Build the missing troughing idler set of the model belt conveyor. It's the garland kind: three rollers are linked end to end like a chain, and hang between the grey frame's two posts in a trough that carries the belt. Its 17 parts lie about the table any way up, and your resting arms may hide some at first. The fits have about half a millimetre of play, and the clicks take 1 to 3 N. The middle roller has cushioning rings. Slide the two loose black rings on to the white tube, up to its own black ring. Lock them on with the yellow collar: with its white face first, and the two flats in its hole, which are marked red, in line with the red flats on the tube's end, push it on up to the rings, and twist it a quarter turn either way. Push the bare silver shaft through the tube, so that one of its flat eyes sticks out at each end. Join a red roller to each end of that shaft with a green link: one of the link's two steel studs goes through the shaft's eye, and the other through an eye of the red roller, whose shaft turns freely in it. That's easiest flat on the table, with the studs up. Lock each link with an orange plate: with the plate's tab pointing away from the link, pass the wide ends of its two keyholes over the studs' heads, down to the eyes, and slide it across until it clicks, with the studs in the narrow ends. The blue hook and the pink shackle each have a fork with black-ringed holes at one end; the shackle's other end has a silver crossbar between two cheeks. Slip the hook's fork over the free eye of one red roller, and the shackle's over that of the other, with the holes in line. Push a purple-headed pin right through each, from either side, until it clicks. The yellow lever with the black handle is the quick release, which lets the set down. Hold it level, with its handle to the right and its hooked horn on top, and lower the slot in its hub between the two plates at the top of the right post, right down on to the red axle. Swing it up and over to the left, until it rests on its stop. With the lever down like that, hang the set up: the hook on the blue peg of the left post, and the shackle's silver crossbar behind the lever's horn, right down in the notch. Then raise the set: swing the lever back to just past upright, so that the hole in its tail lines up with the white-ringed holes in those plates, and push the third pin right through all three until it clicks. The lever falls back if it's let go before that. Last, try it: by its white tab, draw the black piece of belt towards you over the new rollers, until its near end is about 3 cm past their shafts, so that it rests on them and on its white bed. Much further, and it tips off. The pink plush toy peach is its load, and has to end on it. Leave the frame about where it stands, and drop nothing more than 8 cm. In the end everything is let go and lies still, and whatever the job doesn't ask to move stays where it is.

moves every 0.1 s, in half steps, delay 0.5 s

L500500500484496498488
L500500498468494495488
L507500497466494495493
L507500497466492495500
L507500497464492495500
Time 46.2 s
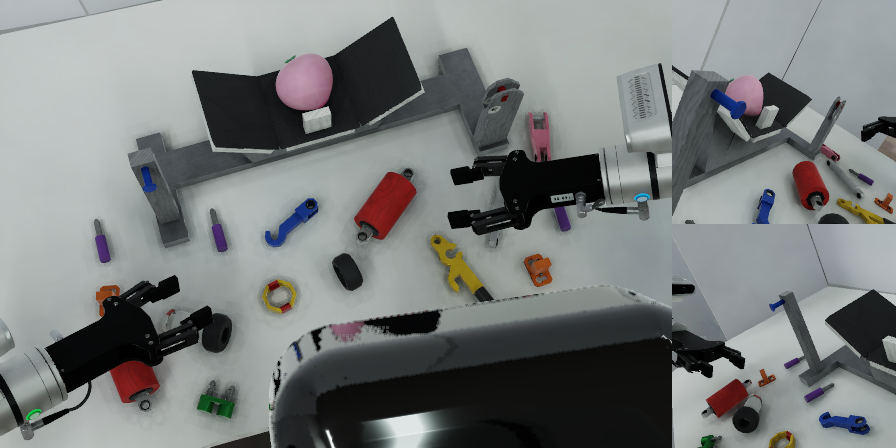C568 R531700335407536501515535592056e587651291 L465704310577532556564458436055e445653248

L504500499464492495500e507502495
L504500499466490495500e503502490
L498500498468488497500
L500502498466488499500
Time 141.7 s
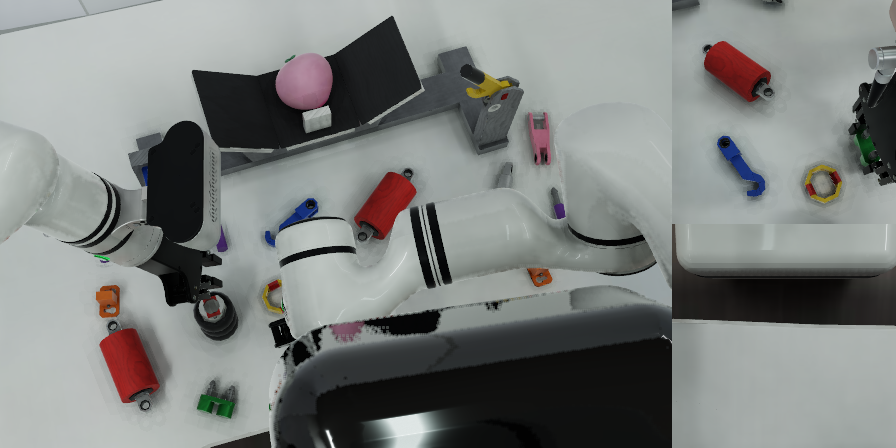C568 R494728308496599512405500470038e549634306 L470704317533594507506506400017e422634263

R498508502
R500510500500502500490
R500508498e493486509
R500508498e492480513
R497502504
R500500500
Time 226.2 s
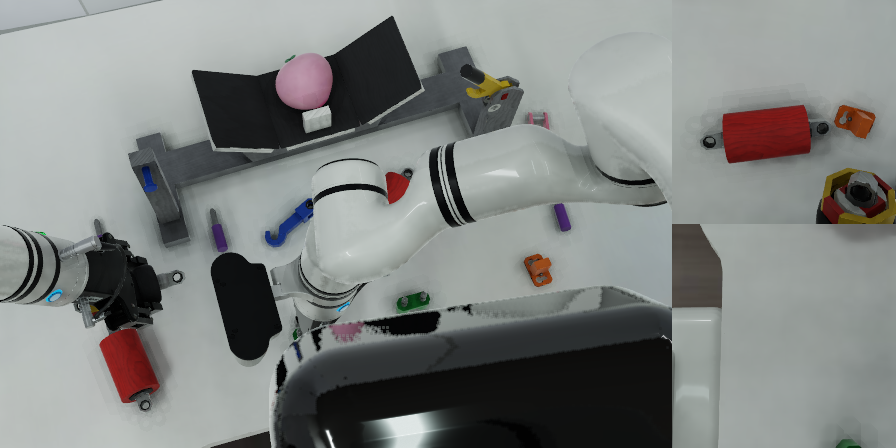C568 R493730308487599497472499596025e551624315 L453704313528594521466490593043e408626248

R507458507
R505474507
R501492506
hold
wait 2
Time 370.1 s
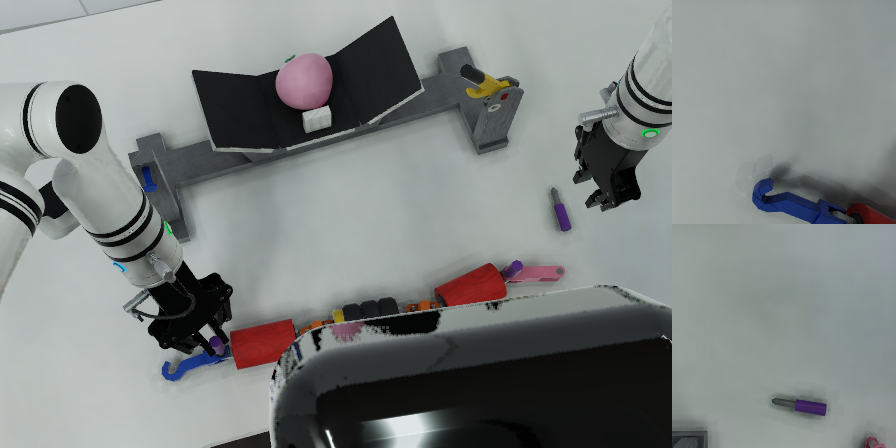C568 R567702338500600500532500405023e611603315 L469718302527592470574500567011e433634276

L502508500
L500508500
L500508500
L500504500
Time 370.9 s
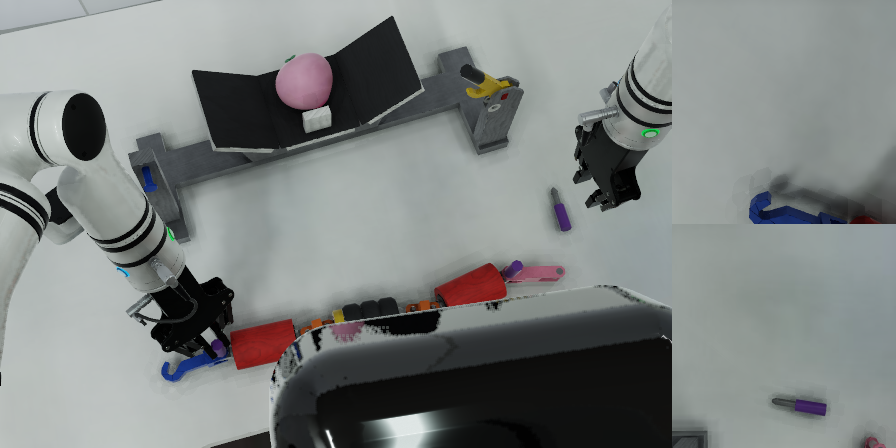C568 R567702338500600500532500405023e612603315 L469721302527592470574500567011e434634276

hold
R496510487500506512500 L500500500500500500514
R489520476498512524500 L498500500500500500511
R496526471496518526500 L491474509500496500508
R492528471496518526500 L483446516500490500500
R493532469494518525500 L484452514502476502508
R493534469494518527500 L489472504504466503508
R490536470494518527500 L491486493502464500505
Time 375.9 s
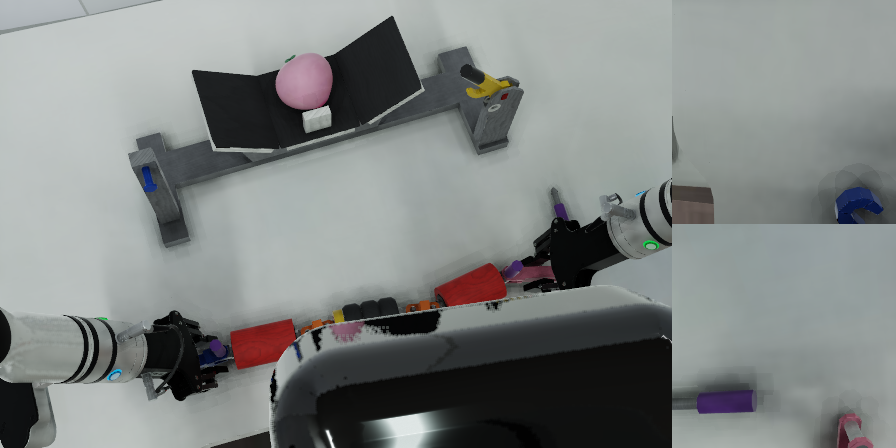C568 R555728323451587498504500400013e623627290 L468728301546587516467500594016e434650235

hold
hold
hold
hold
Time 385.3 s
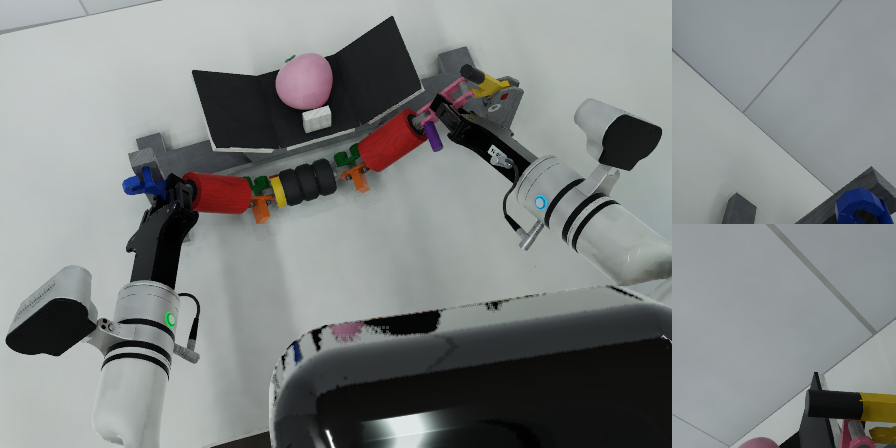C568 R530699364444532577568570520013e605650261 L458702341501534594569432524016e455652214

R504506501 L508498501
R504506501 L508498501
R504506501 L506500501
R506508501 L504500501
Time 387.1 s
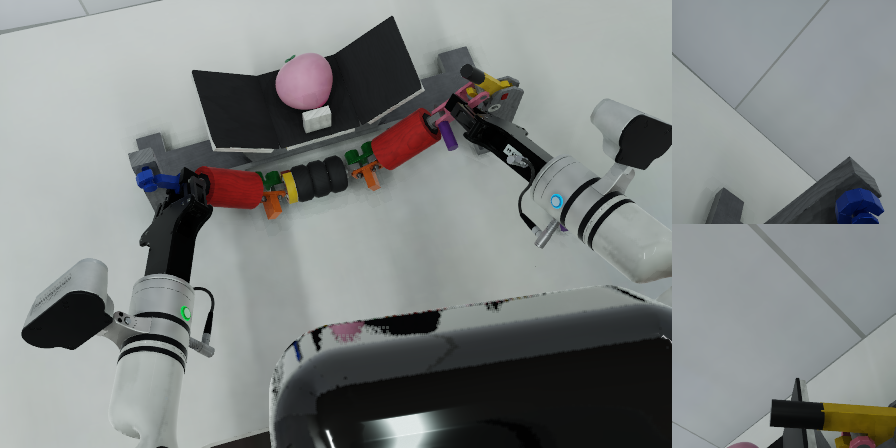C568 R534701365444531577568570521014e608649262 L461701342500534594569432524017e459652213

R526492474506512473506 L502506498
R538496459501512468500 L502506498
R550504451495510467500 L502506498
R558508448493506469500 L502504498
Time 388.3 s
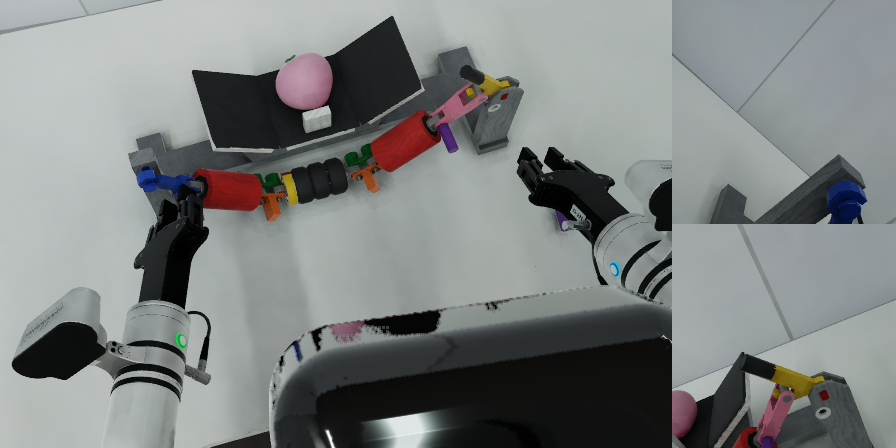C568 R555696344468551580593534515027e600642229 L461698335500533594569432524025e458650207

R522552477492500483500e459508488
R515564484492498483500e446518496
R510562487492502489500
R505536495495502493500
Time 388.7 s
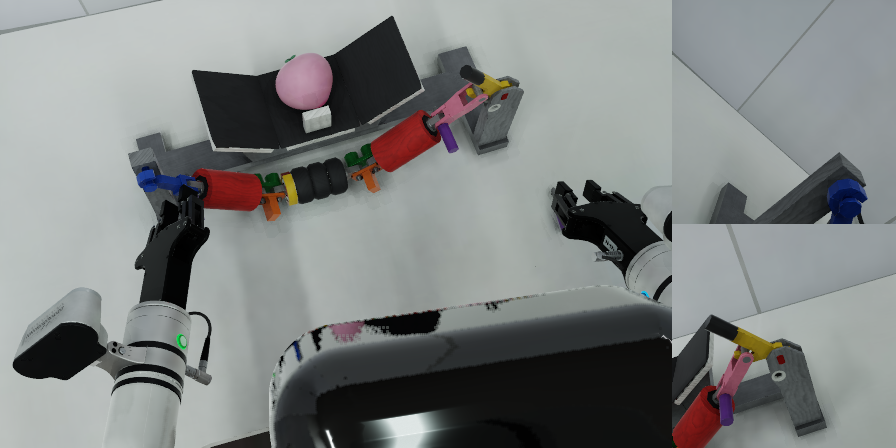C568 R564701336478560577597519514027e596639223 L461698335500534594569432524025e458650207

R503530496497500493500
R503536494497500493500
R503532496497498493500
R502522500499498494500
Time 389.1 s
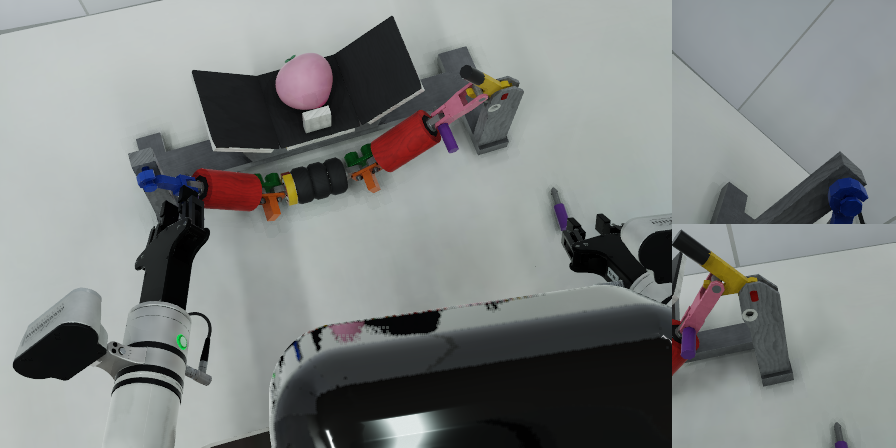C568 R568713332484567573599508514027e590640222 L461698335500534594569432524025e458650207

R500520500e467508501
R500516498499500496500e467508501
R498514498
R499514496
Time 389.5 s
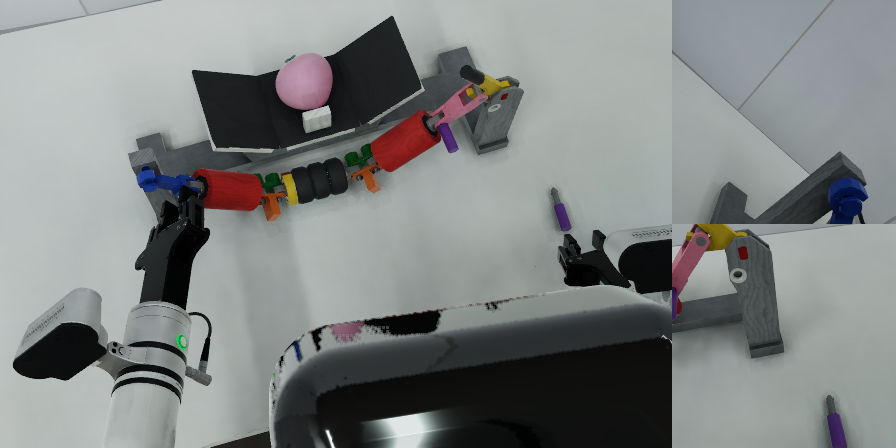C568 R569720331487569571599504514027e586642223 L461698335500534594569432524025e458650207

R498512498498498498500
R500510500
R500512498498500498500e479504503
R500508498e476504500
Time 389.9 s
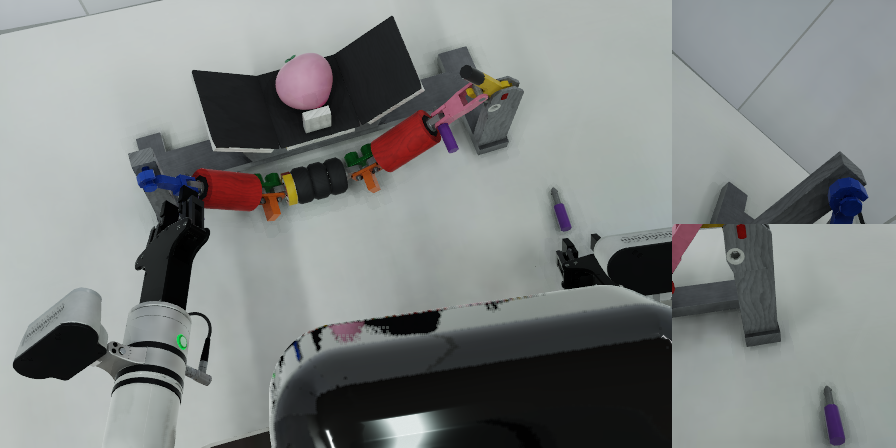C568 R569723331489569571599501514027e583643223 L461698335500534594569432524025e458650207

R496504497
R499504496
R499504496
R499502496
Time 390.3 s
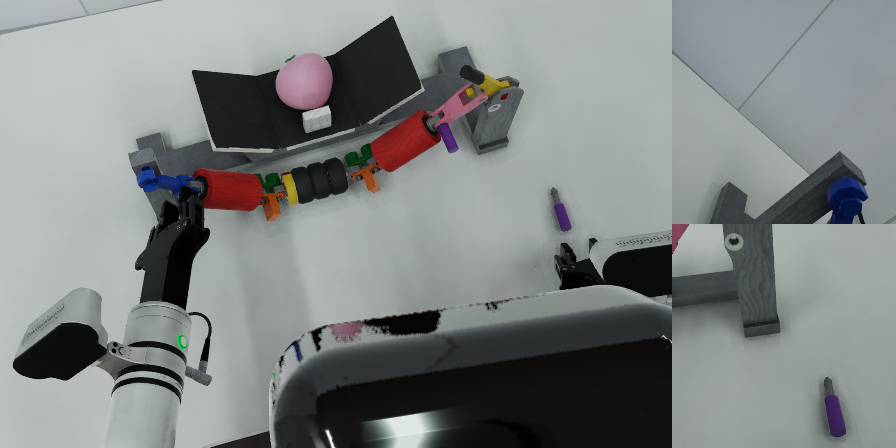C568 R570725331490570571599499516027e582644224 L461698335500534594569432524025e458650207

R501502496
R501502496
hold
hold
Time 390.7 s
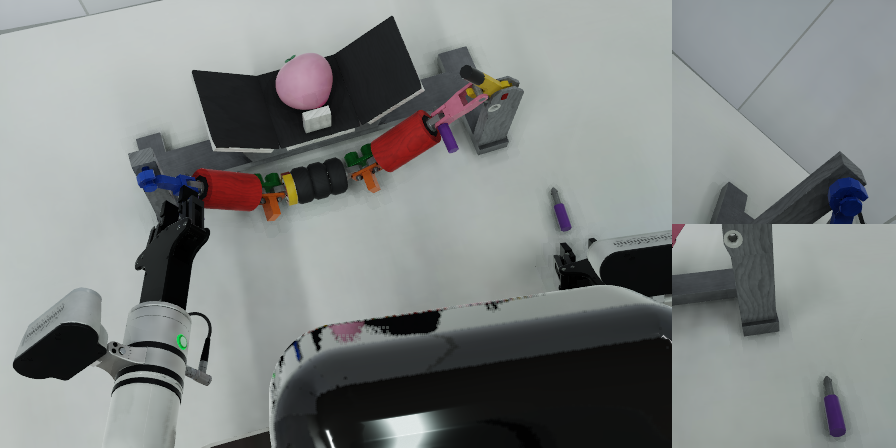C568 R569725331490570570599500514027e579645225 L461698335500534594569432524025e458650207

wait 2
R495502519
R492500537
R488496543
R490498529
R493506521
R495512518
R495510518
R496506516
R496504514
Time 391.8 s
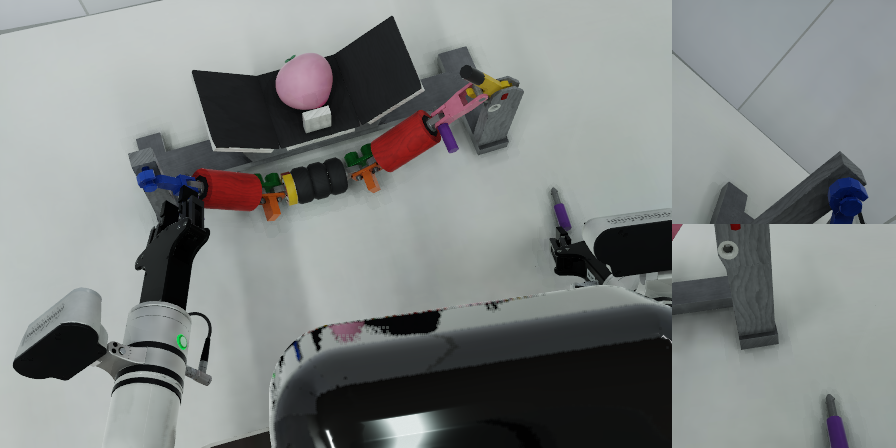C568 R568725337490570570599500514027e579648229 L461698335500534594569432524025e458650207

R498504512
R497504510
R497506508
R497506510
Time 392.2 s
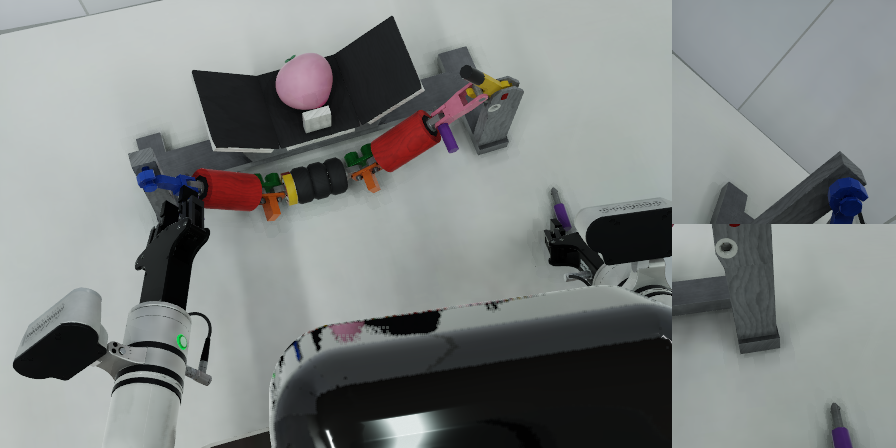C568 R568728340490571570599500514027e580650232 L461698335500534594569432524025e458650207

R499502508
R497498506500498498474
R500500502500498500474
R500500502500500500486
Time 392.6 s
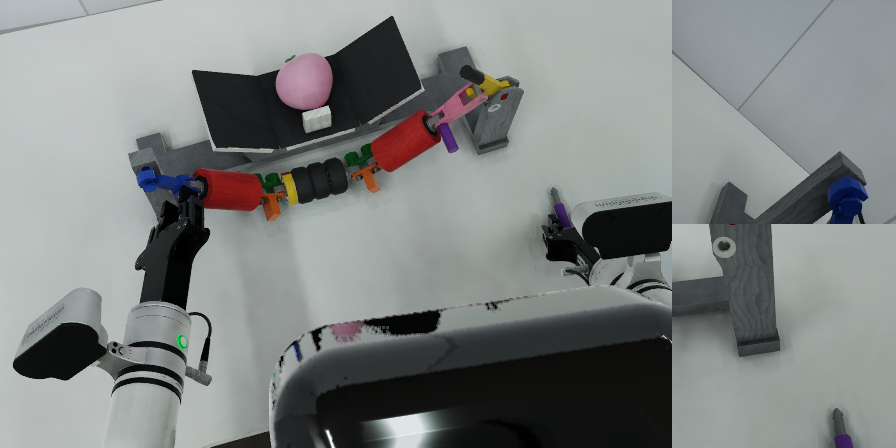C568 R567729341490571570599500514027e580651234 L461698335500534594569432524025e458650207

R500500502500500500490
R498500502500500500490
R500500500500500500490
hold
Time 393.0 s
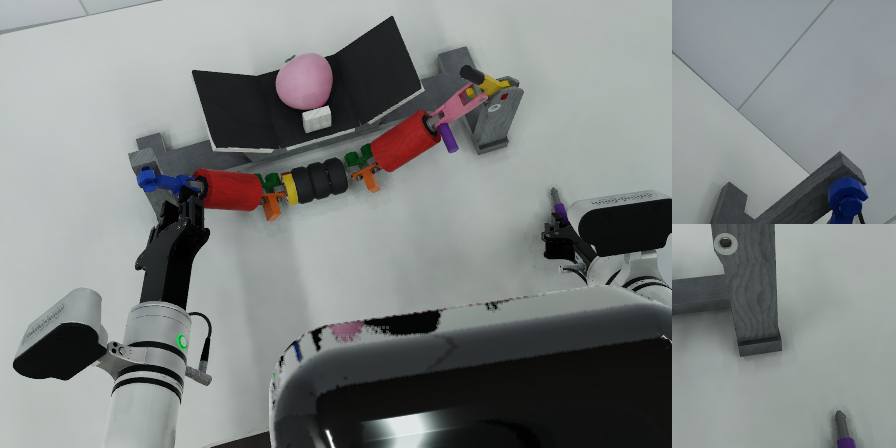C568 R567729342490571570599500515012e581651235 L461698335500534594569432524025e458650207

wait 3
R493470503500500502490 L514476490499512506518
R489438504501498504490 L527450480498524512518
R468424513504492515490 L532442476496530514510
R451428517503488523490 L538448473494532515500
R444438524502486525490 L546458487496530514500
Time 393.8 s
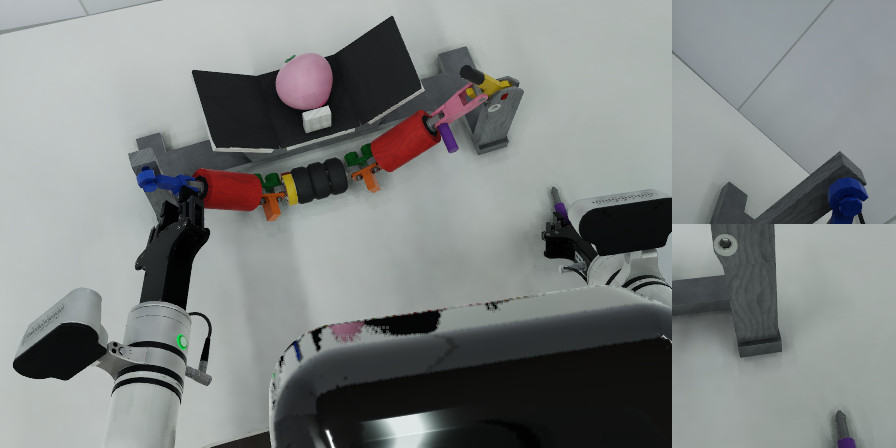C568 R567730342490571570599500515012e582651235 L461699335500534594569432524025e456649206

R446450522503486523490e571496537 L553472500498526512500
R459462518504488517490e563494536 L546480503499522510500
R468472522504490511490 L553486512499520510500
R474482522503494509490 L562492519500522510500
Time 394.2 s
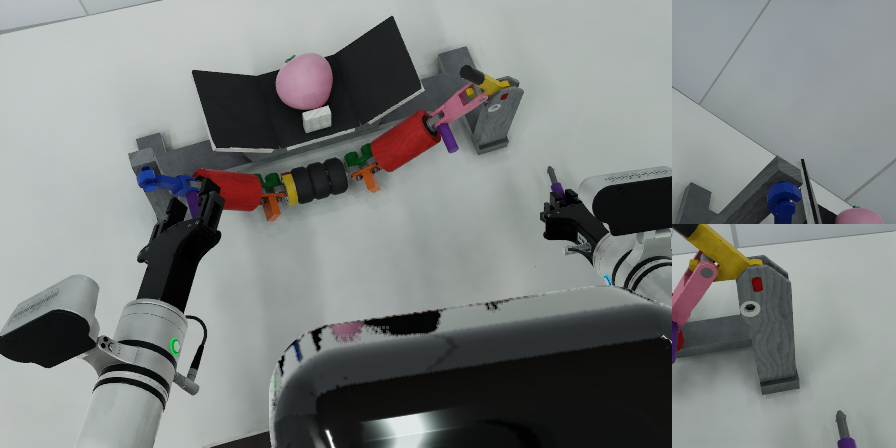C568 R561715345479568571598509519012e587650235 L469687331516536592578439510042e449647204

R476484523501496508490 L565488524503522507500e480518554
R485492518501498506490e520500529 L565492526501520506500
R492498515e519498523 L567496528503520509500
R496500514 L569494528503520507500
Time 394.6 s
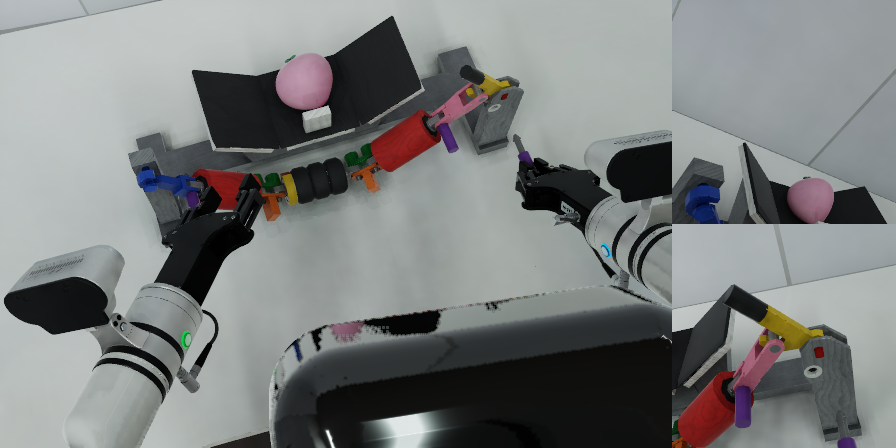C568 R552707349465563570594522527012e598649241 L479683331529540587584446498042e443647208

R497498510 L571496527503522507500e481510574
L571494529503522507500e478504580
L567494528505522509500
L569494528505522507500
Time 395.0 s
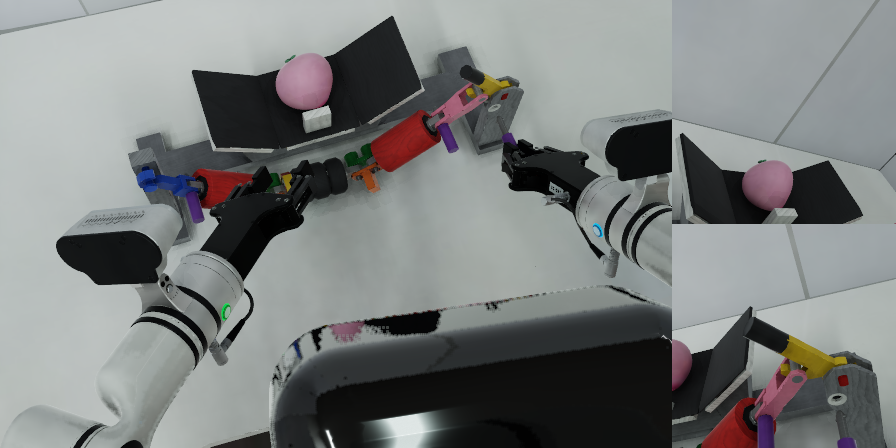C568 R549705353461561569592526529012e601650246 L493682336539541582585450484042e440650219

L573494527505522505500
L571494527505522505500
Re511496508 L568494532505526505500e474466605
Re511496508 L563494536507528505500e466448620
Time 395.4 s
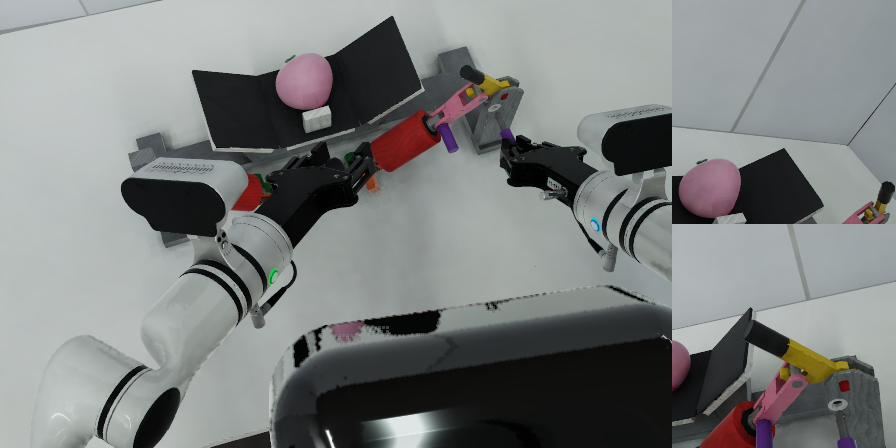C568 R548705354461561569592526529012e602650247 L506682342549543576585455471042e438652233

L542492533509522507500
L532494531507522505500
L526500530507524505500
L515494537508520503500
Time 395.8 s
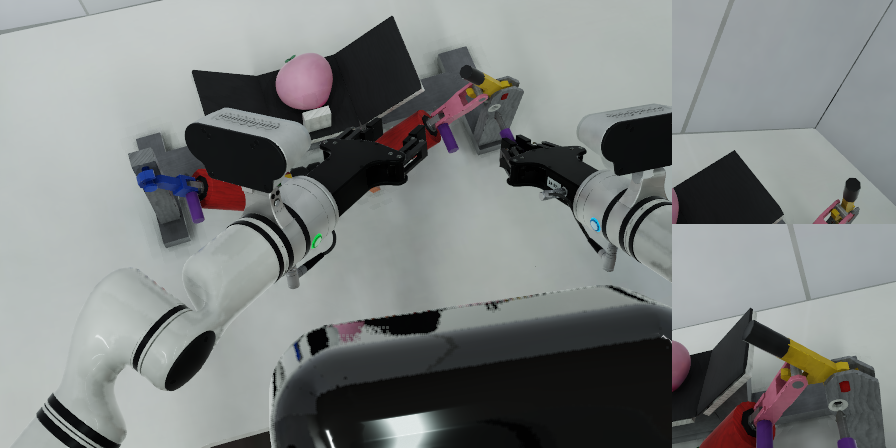C568 R548705354461560570592527528012e602650248 L520683347559543568580458457042e436648250

L513490524506512501500
L507486523506510501500e512442552
L510498516504512501500
L507494521509512505500
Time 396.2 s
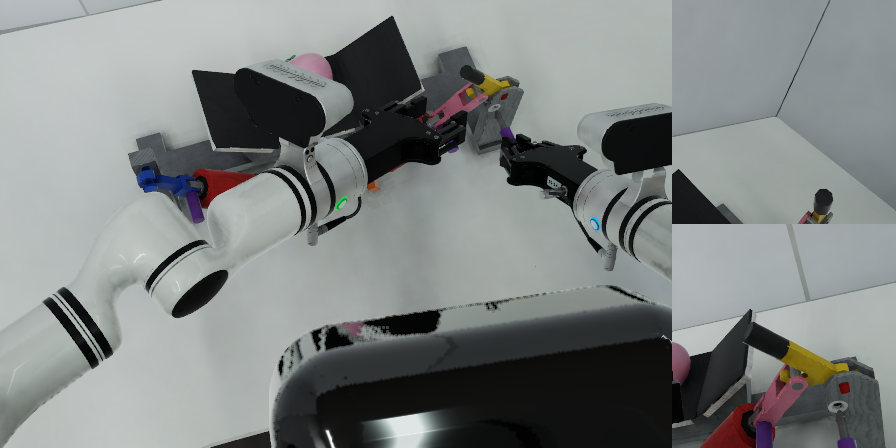C568 R548705354461560570592526529012e603649248 L528684353568543559573465441042e432636270

L512492514506510501500
L509494509504508501500e524468528
L507496509504508501500
L508494511502506500500
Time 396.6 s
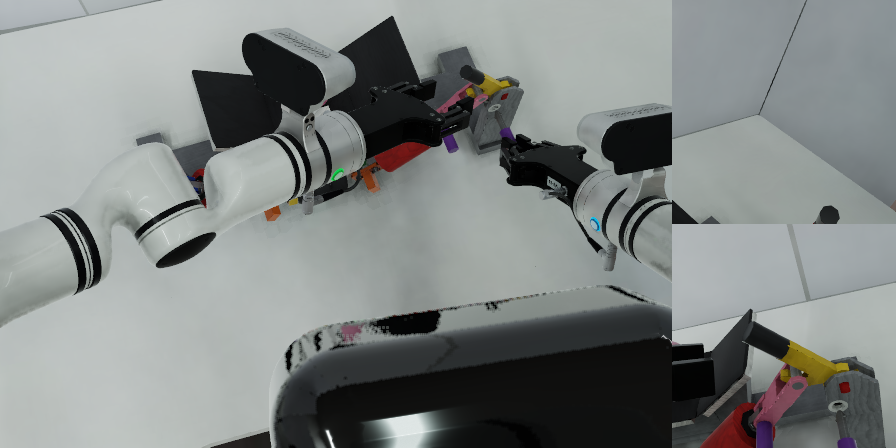C568 R548705354461560570592526529012e603649248 L529685358573543554568467435042e432623284

L511496510502508500500
L512496502502506500500
L508498499e497514493
L505500497e493516491
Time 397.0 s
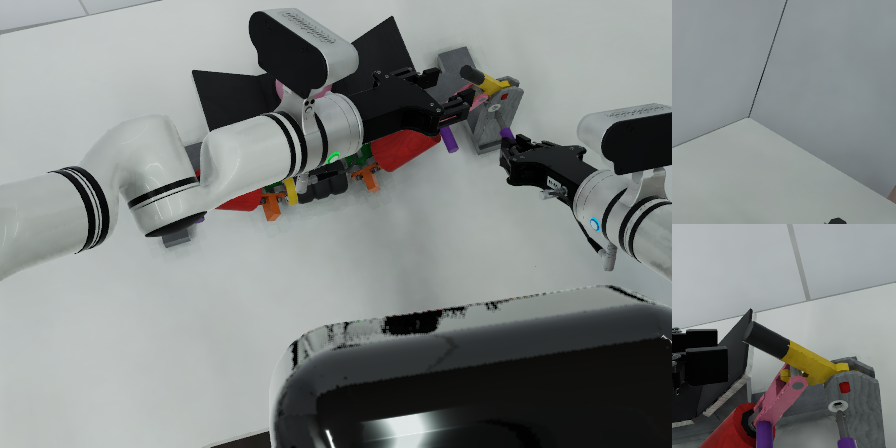C568 R548705354461560570592526529012e603649248 L530684360575542551564469430042e437616290

L498506498
hold
hold
L503500496
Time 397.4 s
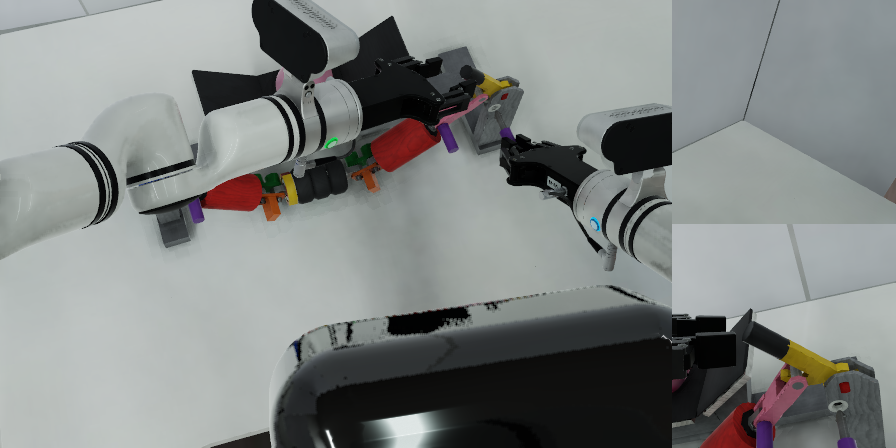C568 R548705354461560570592526529012e603649248 L531683362577542549562470428042e440613293

L503500496
hold
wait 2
L513506506
L521512511
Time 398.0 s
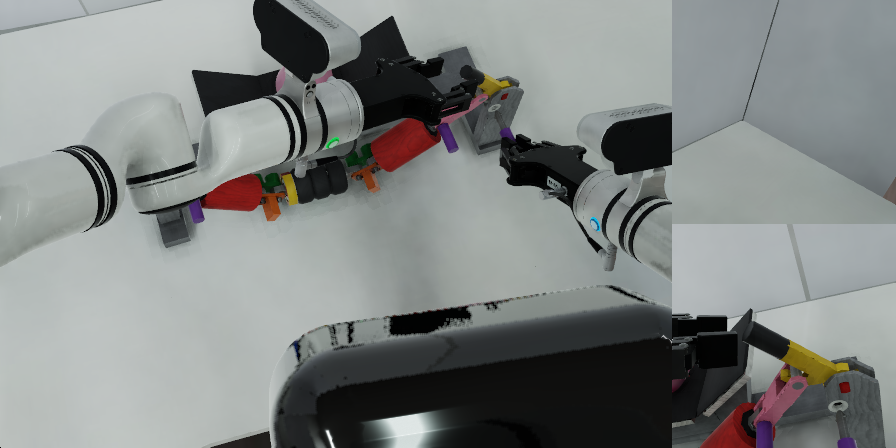C568 R548705354461560570592526529012e603649248 L531684361576542549562471428042e440615292

L525512508
L518506503
L516504502e511518496
L513504506e511522494
L510510503
L510508503
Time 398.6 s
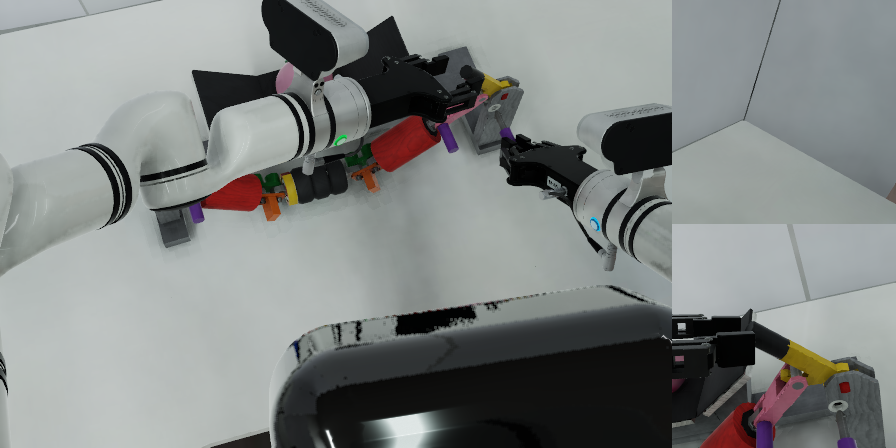C568 R548705354461560570592526529012e603649248 L533686363576543549563471428042e443616292

L508504503
L510502501
L510504501
L510504501e509516495
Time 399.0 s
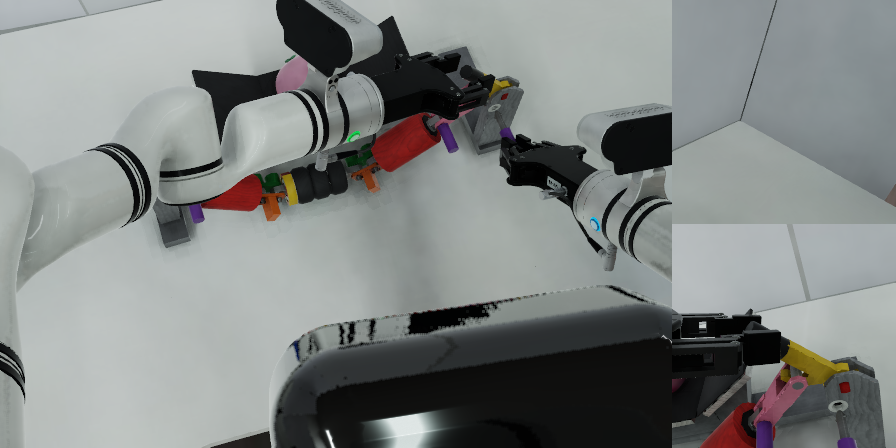C568 R548705354461560570592526529012e603649248 L536687365576542549563471428042e445619292

L506502501498502498494e505514495
L500504498500502500494
L502500498500500500488
L502500498500500500488
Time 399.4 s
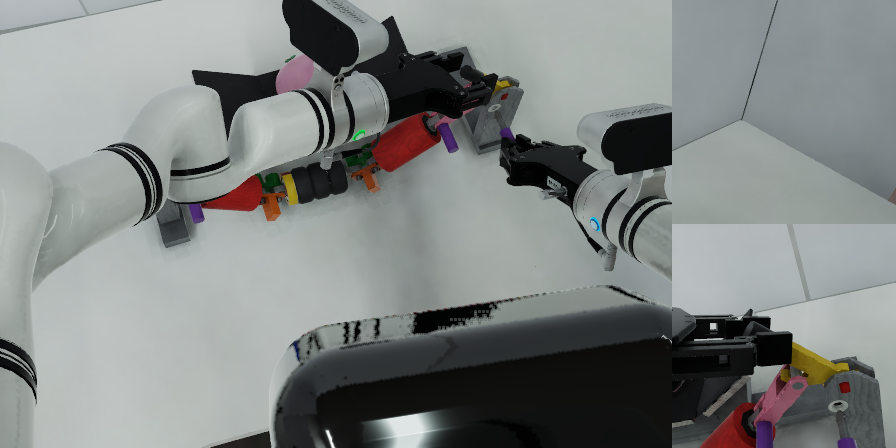C568 R548705354461560570592526529012e603649248 L537688366576542549563471428042e447620292

L500500500500500500488
L500500500500500500488
L500500500500500500488
L500500500500500500489
